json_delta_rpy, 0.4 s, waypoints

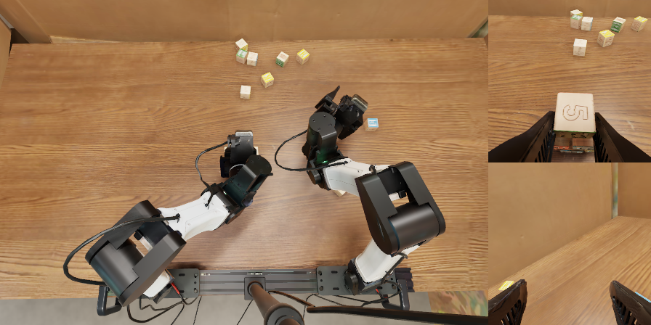R 449 -242 159, 82 -57 -10, -58 -79 -22, 72. L 348 38 97, 88 -1 -47, 0 -100 2, 29. Camera 26 37 893, 32 -1 -95, -1 -100 0

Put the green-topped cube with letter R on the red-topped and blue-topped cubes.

{"right": {"position": {"x": 0.0, "y": 0.2, "z": -0.3}, "rotation": {"roll": 0.0, "pitch": 0.0, "yaw": 0.1}, "grip": 0.75}, "left": {"position": {"x": -4.1, "y": 2.2, "z": -16.0}, "rotation": {"roll": 1.2, "pitch": 1.9, "yaw": 0.2}, "grip": 0.19}}
